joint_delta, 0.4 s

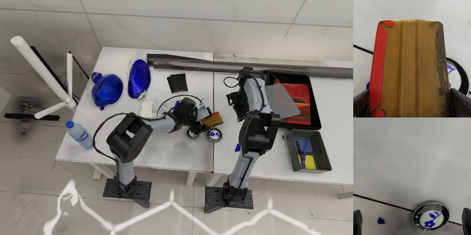R joints -4 116 103 -78 0 65, 382 -256 118, -2 -1 -100, -93 -37 2, 96. L joints -37 105 58 6 24 18, 334 -109 79, 30 -73 -61, -92 -39 2, 72. Camera -137 0 931, 50 3 -87, 8 -100 0

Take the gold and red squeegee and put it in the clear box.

R525475439543497541501 L475541575492506505489
